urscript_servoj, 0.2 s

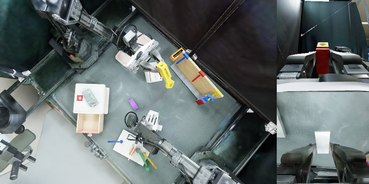R joints 7 18 12 -11 78 -12, -7 -129 70, 23 -29 -93, 90 43 10, 26. L joints 32 7 42 27 -89 -21, 148 42 348, -3 -81 58, -100 3 -1, 24. Camera -29 -15 885, 11 10 -99, 69 -72 0
servoj([0.1289, 0.3074, 0.2098, -0.1857, 1.3586, -0.2080]) # right
rq_move(144) # right
servoj([0.5637, 0.1190, 0.7323, 0.4755, -1.5584, -0.3619]) # left
rq_move(154) # left

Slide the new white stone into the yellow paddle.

servoj([0.2097, 0.2512, 0.1814, -0.3132, 1.4200, -0.2747]) # right
rq_move(255) # right
rq_move(255) # left
